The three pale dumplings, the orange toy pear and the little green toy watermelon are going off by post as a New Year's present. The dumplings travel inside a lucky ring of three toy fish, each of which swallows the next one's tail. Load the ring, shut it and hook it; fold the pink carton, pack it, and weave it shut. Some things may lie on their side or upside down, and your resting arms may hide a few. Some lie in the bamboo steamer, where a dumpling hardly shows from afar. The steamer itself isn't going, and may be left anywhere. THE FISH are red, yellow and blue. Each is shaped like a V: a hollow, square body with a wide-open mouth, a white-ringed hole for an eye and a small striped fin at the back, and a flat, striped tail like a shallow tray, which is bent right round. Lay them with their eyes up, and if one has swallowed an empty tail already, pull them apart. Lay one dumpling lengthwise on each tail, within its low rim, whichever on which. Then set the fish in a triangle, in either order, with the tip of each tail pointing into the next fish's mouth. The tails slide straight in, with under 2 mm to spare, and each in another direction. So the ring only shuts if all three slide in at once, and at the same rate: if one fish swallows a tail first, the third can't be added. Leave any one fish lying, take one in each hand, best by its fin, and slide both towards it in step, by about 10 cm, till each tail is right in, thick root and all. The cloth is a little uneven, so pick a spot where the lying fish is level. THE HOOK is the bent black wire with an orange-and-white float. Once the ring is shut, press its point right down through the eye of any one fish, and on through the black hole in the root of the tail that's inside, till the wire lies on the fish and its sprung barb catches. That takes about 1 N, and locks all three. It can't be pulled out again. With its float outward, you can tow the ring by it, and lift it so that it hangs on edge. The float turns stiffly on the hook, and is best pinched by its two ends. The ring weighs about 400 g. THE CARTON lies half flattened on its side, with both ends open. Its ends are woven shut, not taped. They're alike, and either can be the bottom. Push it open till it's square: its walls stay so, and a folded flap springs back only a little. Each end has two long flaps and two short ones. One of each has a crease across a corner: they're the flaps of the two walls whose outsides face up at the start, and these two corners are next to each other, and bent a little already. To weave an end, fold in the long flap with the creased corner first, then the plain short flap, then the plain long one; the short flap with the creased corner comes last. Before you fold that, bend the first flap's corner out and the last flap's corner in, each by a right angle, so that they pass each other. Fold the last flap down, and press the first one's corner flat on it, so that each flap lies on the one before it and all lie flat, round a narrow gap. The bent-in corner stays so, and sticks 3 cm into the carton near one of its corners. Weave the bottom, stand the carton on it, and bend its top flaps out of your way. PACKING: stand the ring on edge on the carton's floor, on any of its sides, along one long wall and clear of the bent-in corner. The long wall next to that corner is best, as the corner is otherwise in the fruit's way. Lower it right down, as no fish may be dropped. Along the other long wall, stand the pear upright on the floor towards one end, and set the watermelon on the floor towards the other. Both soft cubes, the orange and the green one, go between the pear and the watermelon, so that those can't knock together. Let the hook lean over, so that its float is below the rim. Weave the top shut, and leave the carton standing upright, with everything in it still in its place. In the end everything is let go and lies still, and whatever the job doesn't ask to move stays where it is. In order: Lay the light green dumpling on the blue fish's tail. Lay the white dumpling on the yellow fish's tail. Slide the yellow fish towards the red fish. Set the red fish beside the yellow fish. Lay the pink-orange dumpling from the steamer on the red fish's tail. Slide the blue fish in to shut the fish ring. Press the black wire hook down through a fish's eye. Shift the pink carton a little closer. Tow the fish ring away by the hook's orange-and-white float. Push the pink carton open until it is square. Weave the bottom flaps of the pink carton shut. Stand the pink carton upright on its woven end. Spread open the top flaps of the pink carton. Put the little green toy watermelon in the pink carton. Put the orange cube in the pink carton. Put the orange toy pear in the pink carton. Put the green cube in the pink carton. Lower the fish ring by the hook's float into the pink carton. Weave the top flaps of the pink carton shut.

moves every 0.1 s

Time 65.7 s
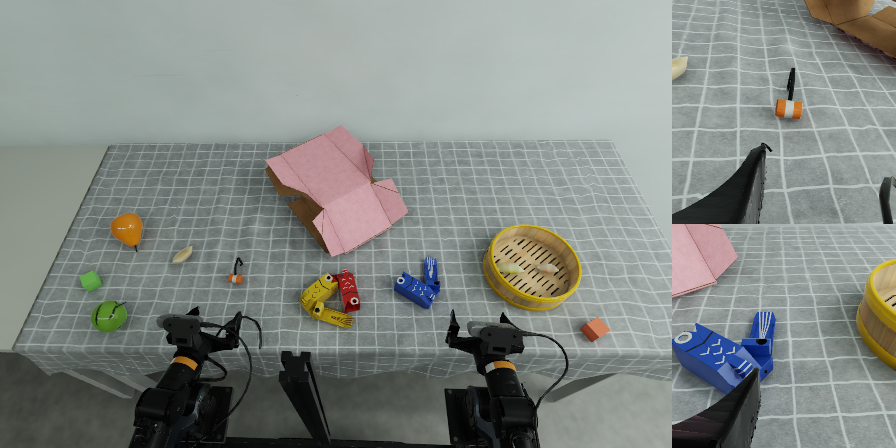C556 R574709331507536593600502492100 L431711333517543589598488487100

R502495501496499494460 L497491502495500506460
R505491502491497487460 L493482504490501513460
R507487503487496482470 L491475509487502517470
R509485505486495480489 L489472512485503519489
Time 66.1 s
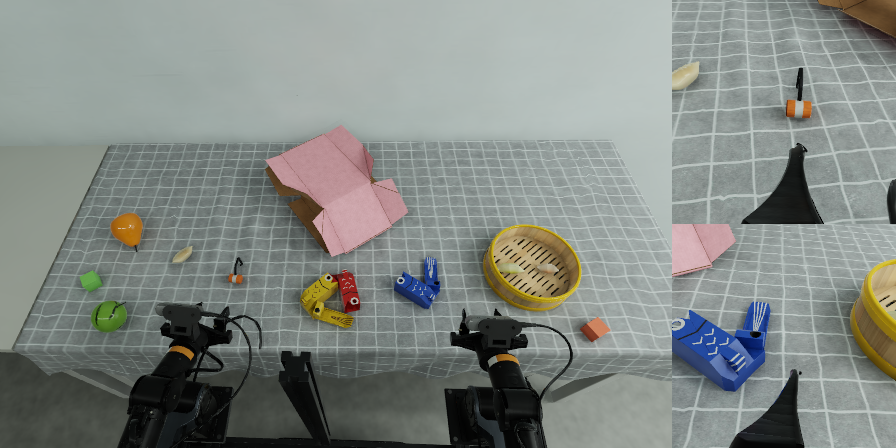C556 R575706331508544590599491495059 L430706335512553584599499486058

R509486506486494480500 L488475517484503519500
R510487508485493480500 L487477521483504518500
R510488510485492480500 L485481525482506517500
R510488511485491481500 L485484528482507516500
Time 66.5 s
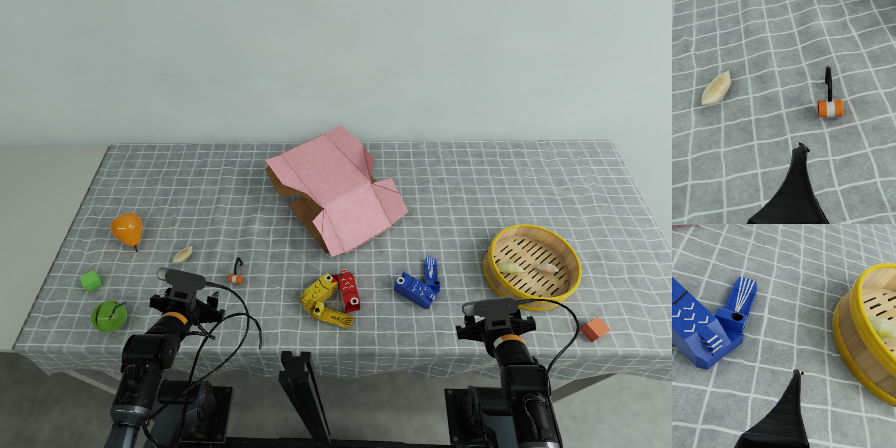C556 R578702334513556582596471505057 L425699341501570572597517481056

R511490513484490482500 L486488532481509513500
R512491514484490483500 L485491535481509512500
R511493515484489485500 L480497537481509511500
R510494515485489487500 L478501537481509511500
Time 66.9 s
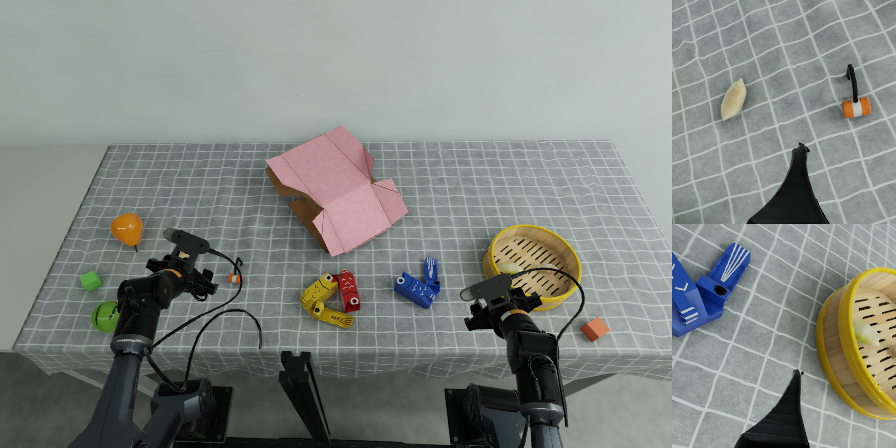C556 R582699338515567572587456523057 L420696353498583556591525467056

R508496511489492490500 L483503527485507508500
R508497512489492492500 L482507526486507506500
R509498513488492492500 L479511527485508505500
R509498513489492492500 L480510526487507504500
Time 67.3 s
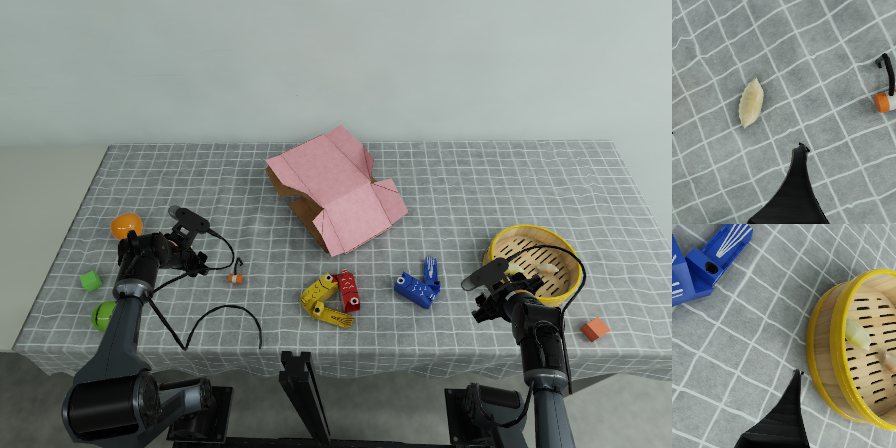C556 R585698342516575564580452536057 L413699363494591541586525456056

R509499513489491492500 L480514525486508503500
R510500513489491492500 L479517525486508502500
R511501513489491492500 L478519525486508502500
R512502514489491493500 L477523523486509501500
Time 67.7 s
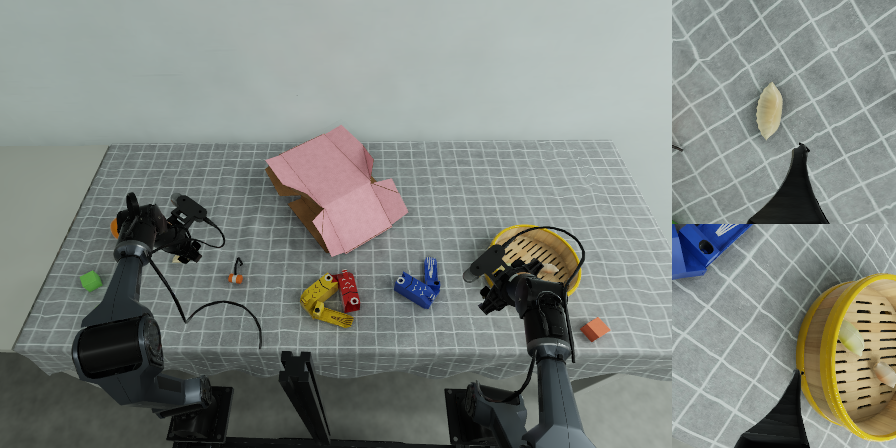C556 R587698346516581557572451550057 L407705371495596528581520445056

R512503514489490494500 L476525522486509501500
R513503514488490494500 L474527521485509500500
R509502510491493496500 L482519514490507500500
R508505510491493497500 L482522511490506499500
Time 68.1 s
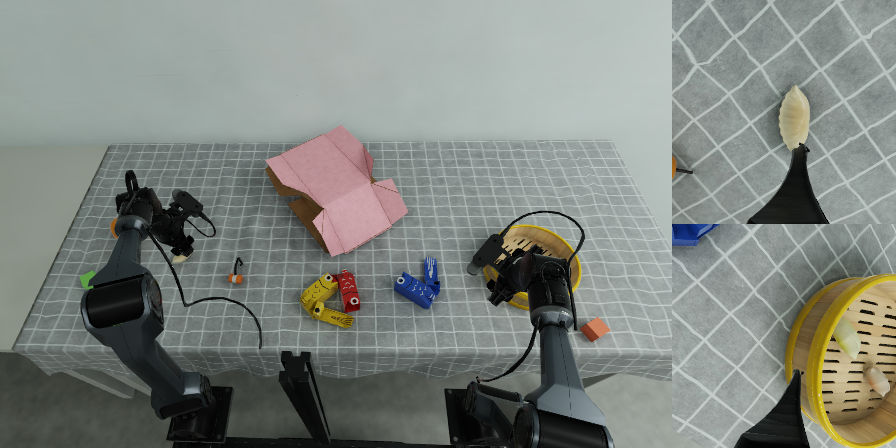C556 R591700350515586548564454562057 L400713378496599515576513437056

R509505511491492496500 L481525511490507499500
R512506514490490496500 L476531513488508498500
R509505510492493497500 L482524508490506498500
R512508512490490497500 L491513502494504499500
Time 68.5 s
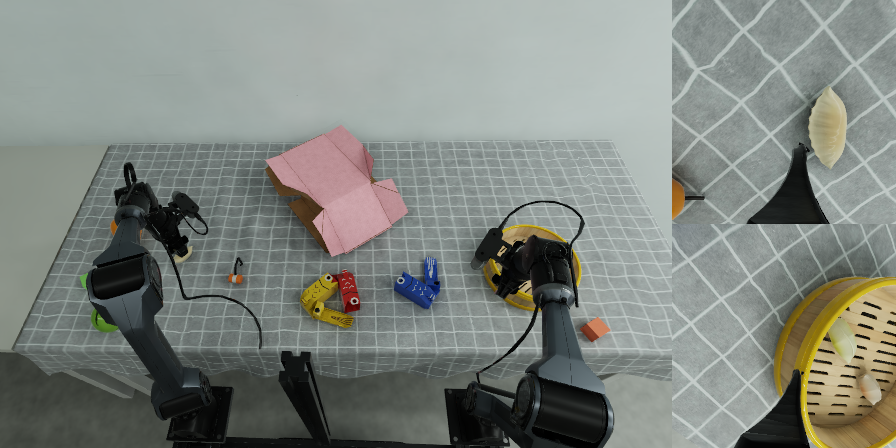C556 R594701354514590541556458572057 L393721382498600505572505431056

R515511516487487496500 L498503499497502500500
R519515520484483496500
R520518520483482497500
R519520518484483498500
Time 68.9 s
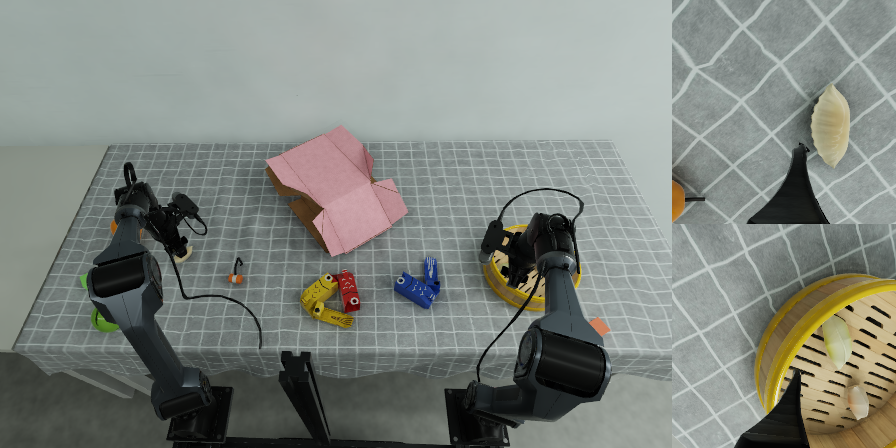C556 R600706361511595529541469586057 L393722382498600504572504430056

R517519514486485499500
R514517511489487500500
R512514508491489500500
R510512506492491501500
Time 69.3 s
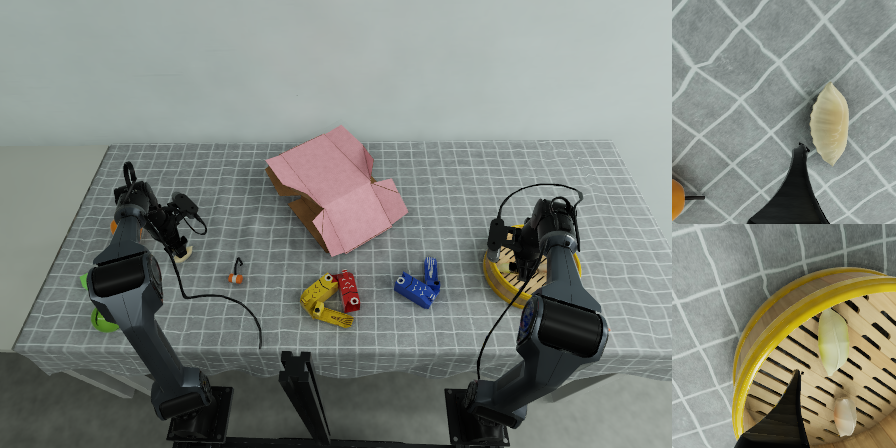C556 R605712365509598520527479594057 L393721382498600504571504430056

R508510504494493501500
R506508503495495501500
R505507503495495501500
R505507503495496502500
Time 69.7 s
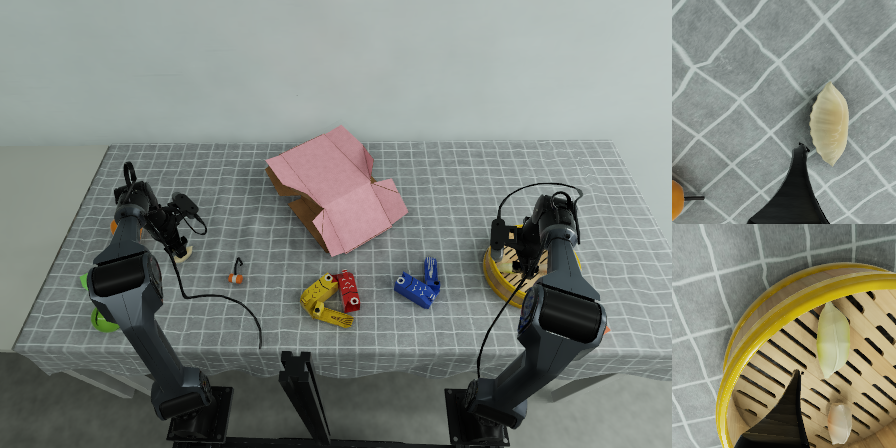C556 R607714367507599515521483596057 L393721382498600504571504430056

R505507503495496502500
R505506501496496501500
R503504500497497501500
R501502499
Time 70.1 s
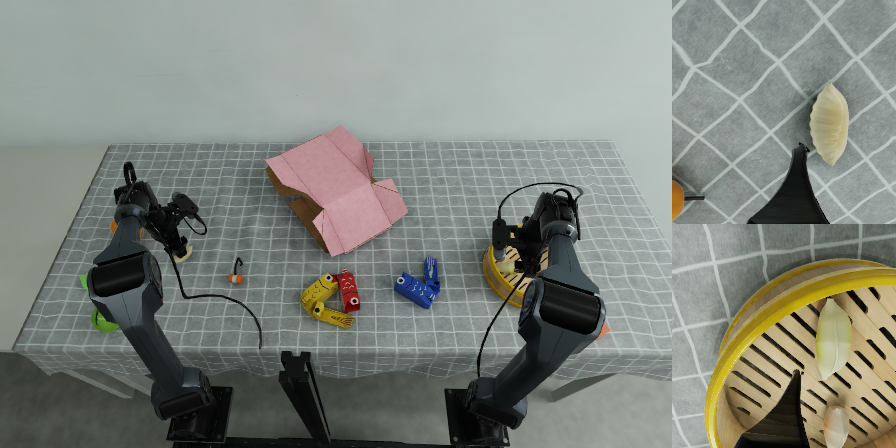C556 R608716367506599513518486597057 L393721382498600504571504430056

hold
hold
hold
hold
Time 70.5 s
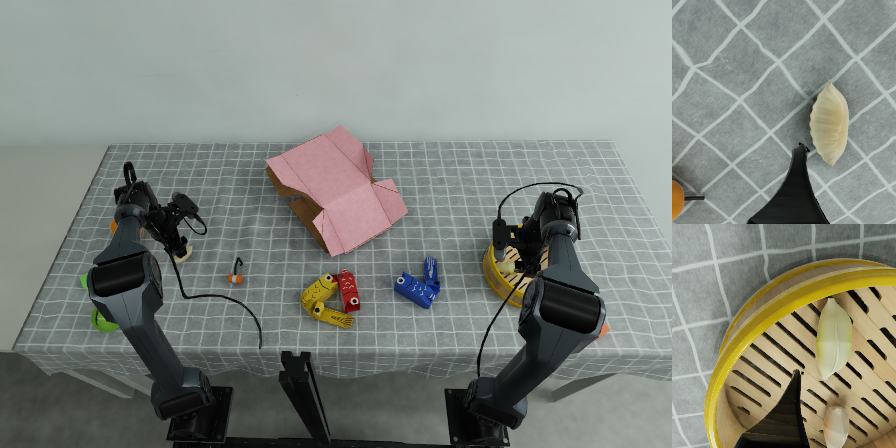C556 R608716367506599512517487598057 L393721382498600504571504430056

hold
hold
hold
hold
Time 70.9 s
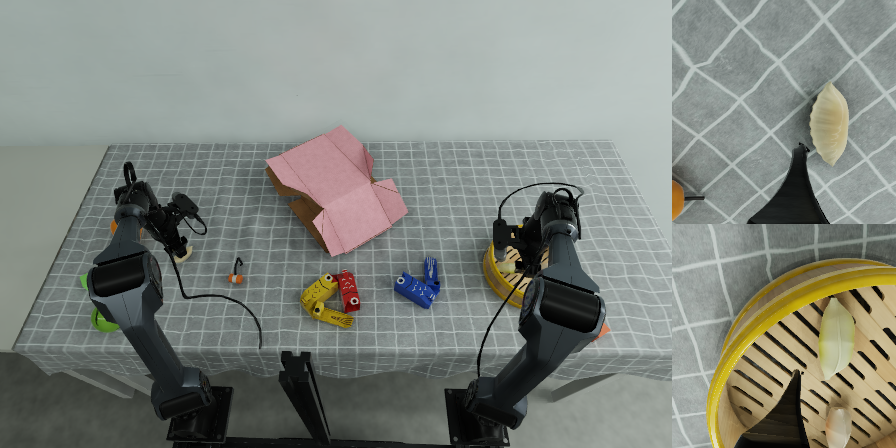C556 R608716367505599511518488598057 L393721382498600504571504430056

hold
R499513504496497501493 L498510502498495499494
R499523507492494502493 L498518504496491498494
R498526508492493503500 L498520504495490498500
R498524505493494502500 L499521502496491498500
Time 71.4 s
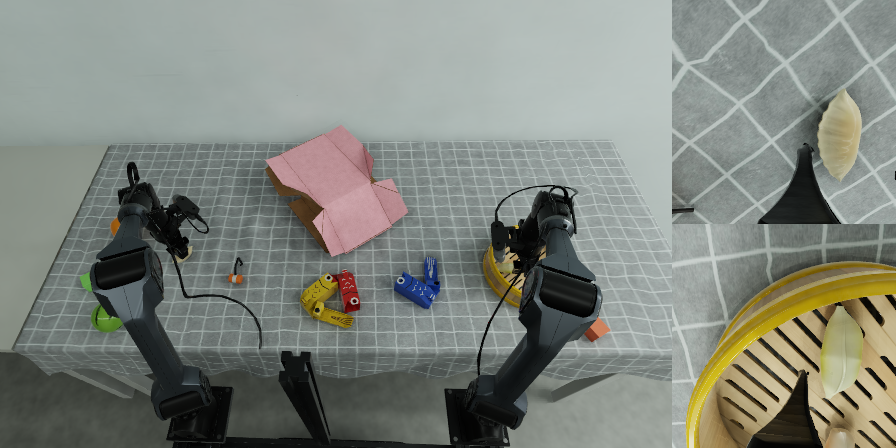C556 R609723369502600504513495599051 L392727383500600499576500435051

R497519503495496502500 L499518501497493499500
R497516502496497501500 L500517502499495499500
R497513502497498501500 L500515502499495500500
R497509502 L499511502500496500500
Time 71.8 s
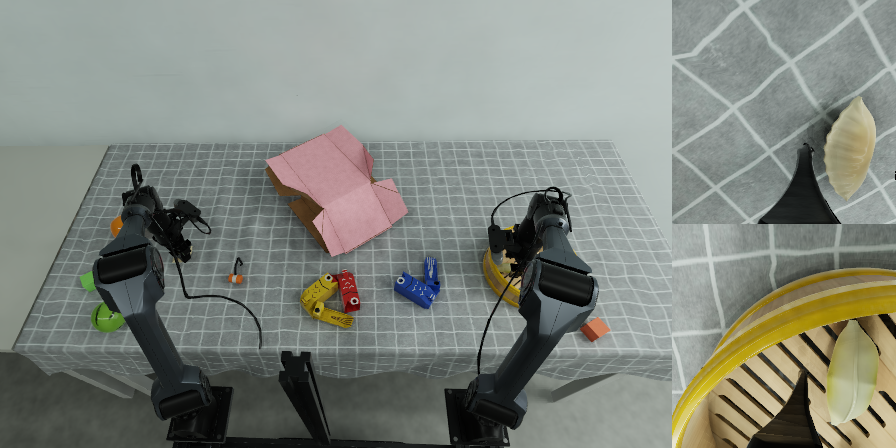C556 R609728369500600499511501599051 L392731383501600496579497438051

R498508502 L500511501
R498507503 L501511500
R498508503500499500500 L501512500
R498508502 L501510499
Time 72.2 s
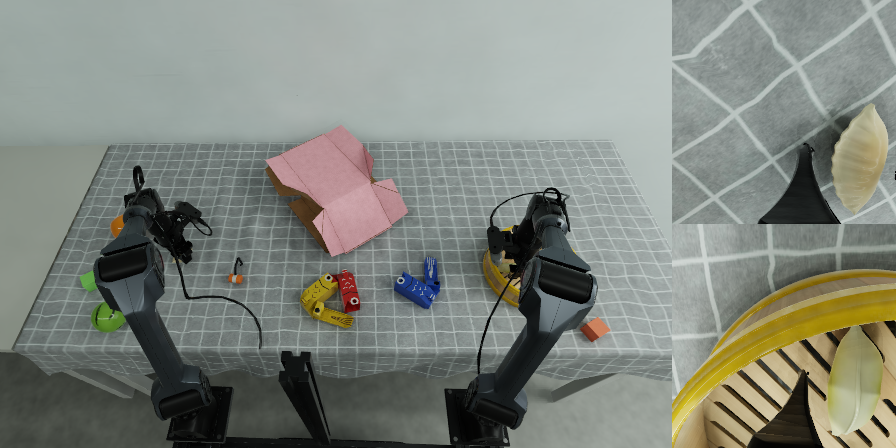C556 R609730369500600498511502599051 L392734383501600496579497439051

R497507501 L501509499
R498507502 L502509499
R497506501500499500460 L502507499500499500460
R497505500500499500460 L502506499500499500460
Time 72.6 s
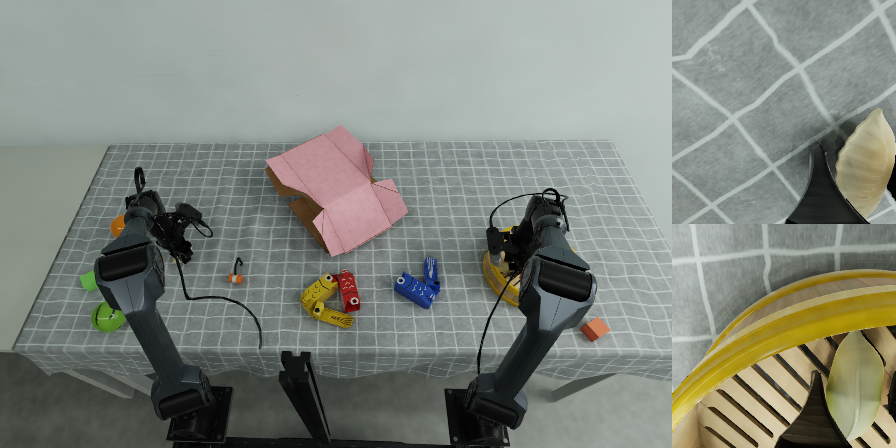C556 R609732370500600498511502599030 L392735383501600496579497439030

R497504500500499500464 L502504499500499500463
R497503500500499500479 L502504499500499500478
R497503500500499500481 L502504499500499500478
R497503500500499500481 L502504499500499500478
R497502500500499500481 L502504499
R497502500 L502503499
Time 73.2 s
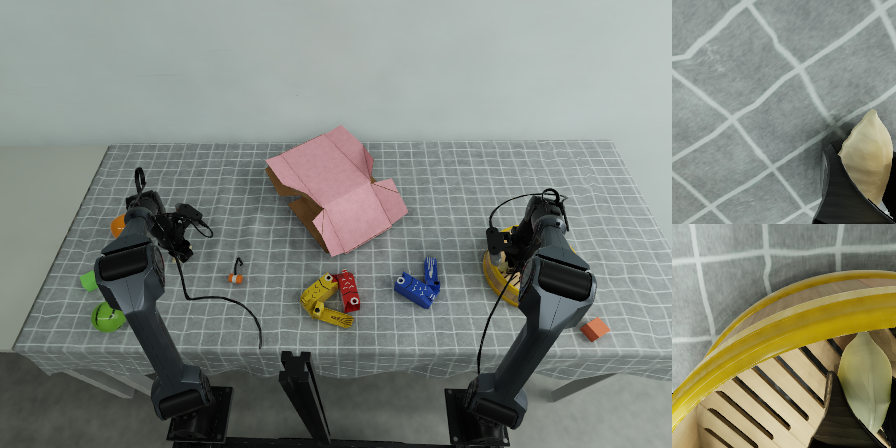C556 R609732370500600498511502599020 L392736383500600496579497439023

R497502500 L502503499
R497502500 L502502499
R497502500 L502503499
R497502500 L501502499
R498502500 L502502499
R498502499 L501502499
R498502499 L502502499
R497501499 L502502499
R497501499 L501502499
R498502499 L502503499
R498502499 L502502499
R498501499 L501502499
R501481499506505499490 L512482500502503500490
R504460500511511497490 L522462501503506500490
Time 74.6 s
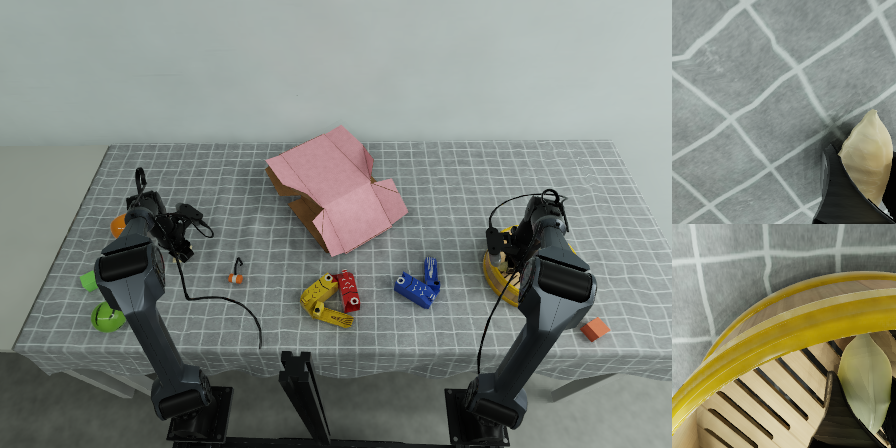C556 R608730370500600501512499599020 L393734383500600497579498438023

R506444501516516496490 L540452500506511501490
R509435502517519496490 L552447499508515502490
R503449500513519498490 L552456496509515502490
R498464498509519501490 L547466492507514501490
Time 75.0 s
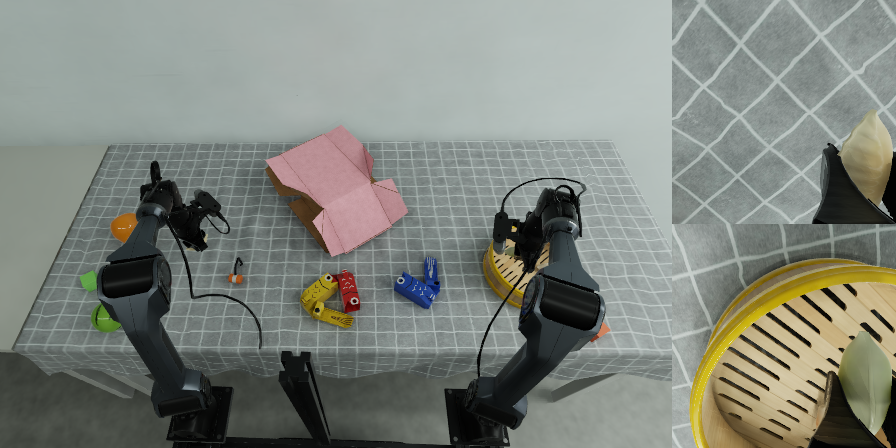C556 R609714371506598516528483594020 L408720383498600506569505427023

R493473498506518502490 L541473490506513501490
R495480498504514502490 L528480493504509500490
R490485498503513502490 L530482493504510500490
R487488499502514503490 L534483493504511500490
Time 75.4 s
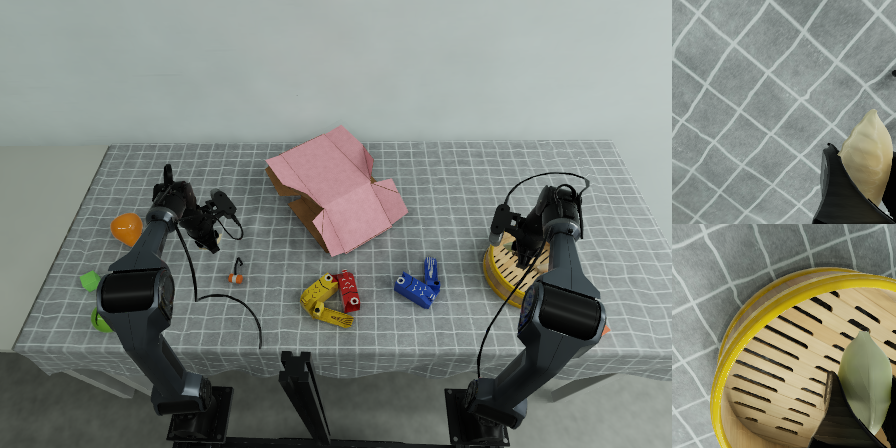C556 R606709371507598519542480588020 L419715380499600510560508421023

R483489499502516504490 L541483491504513500490
R487491497501513503490 L531485494503510500490
R486492496501513504490 L531488494503510500490
R484493496501514504490 L534490492502511500490
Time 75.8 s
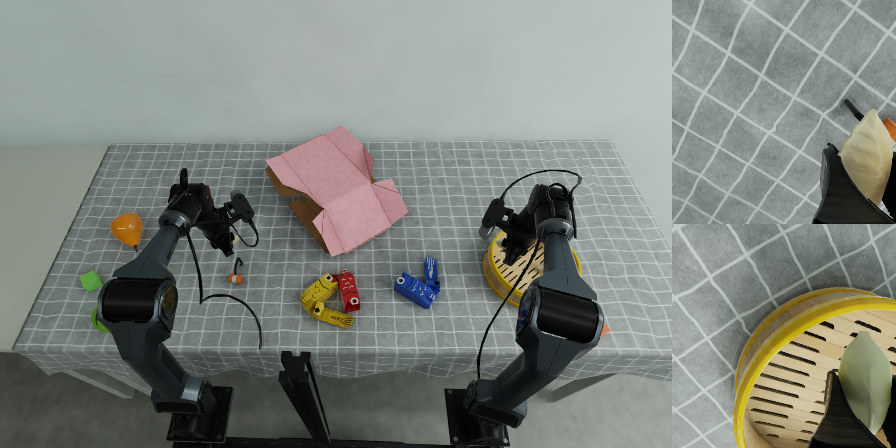C556 R600708371506598520554480582020 L430712378501599512550510414023

R480493497501516505490 L541491490502513500490
R485494497501513504490 L532492493502510500490
R485494497501514504490 L531493491501509500490
R484493497501515504490 L533493489501510500490
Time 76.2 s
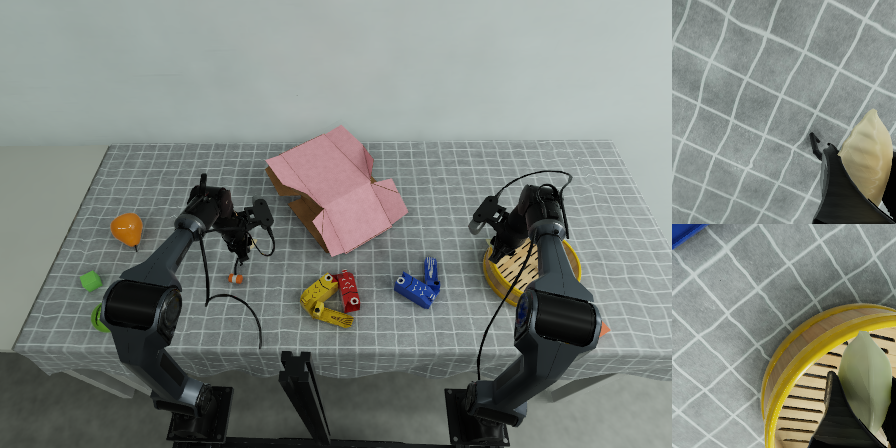C556 R594708371505598519565482573020 L442712375502599512538510408023

R481493497501517505490 L539494486501512500490
R486493498501513504490 L530494488501509499490
R486493497501513504490 L529494486501509499490
R484493497501514504490 L531494484501510499490
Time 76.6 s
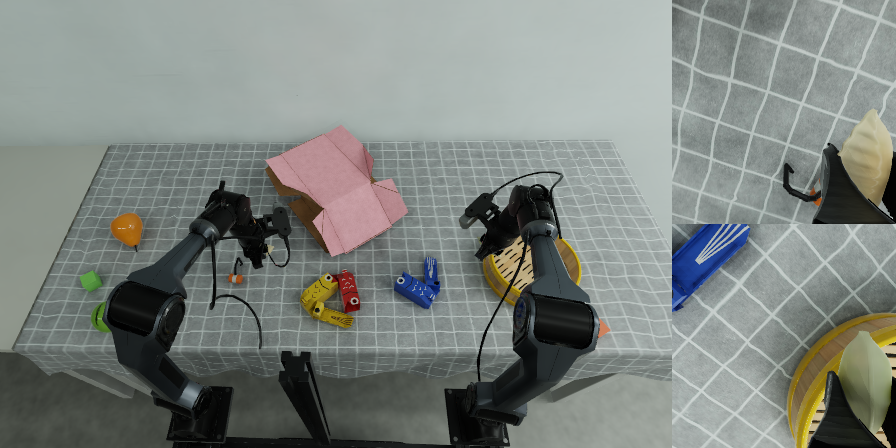C556 R588707371503598520576485564020 L452712371504599511527510404023

R481493497501516505490 L538493481501512499490
R486494498501513504490 L529493485501509500490
R486494498501513504490 L528494483501509500490
R485494497501514504490 L529495480501510500490
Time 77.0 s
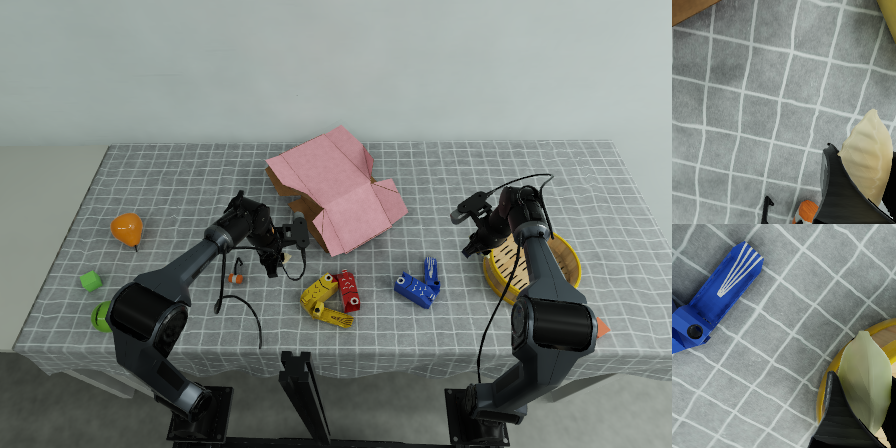C556 R582707370502598519584488553020 L463712365505599511515510402023

R481494497501516505490 L534496475500512500490
R486494498501513504490 L526496481500509499490
R486496499500514504490 L526498481500510500490
R486499499500515504490 L528500480499511500490
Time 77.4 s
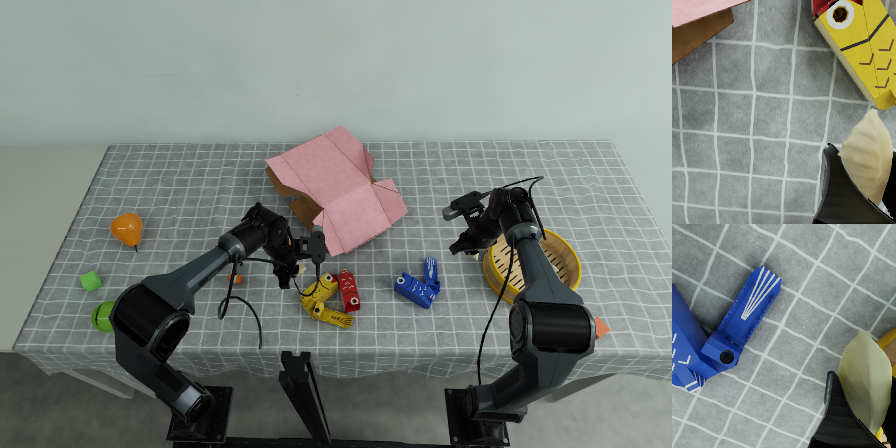C556 R576707370500598518591492541020 L472712358506599509502509400023

R483500499499517504490 L533502476499513501490
R488500499500513503490 L525502481499509501490
R488502500499513502490 L525507482498509502490
R488507500498514501490 L527510481497510502490
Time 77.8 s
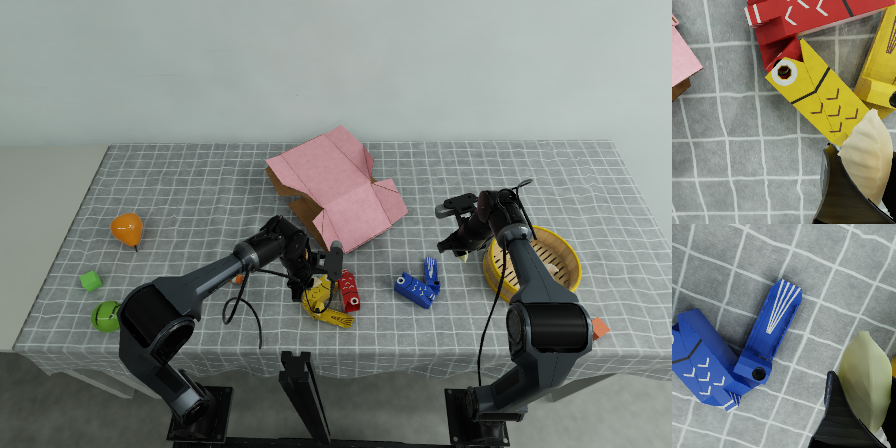C556 R571708369499599516596496528020 L481714350505600507490507401023

R485510501497516502490 L532512478497512503490
R490509502498513501490 L526507484498509502490
R492512502497512500490 L526507483498509502490
R493513501496512500490 L524507482498509502490
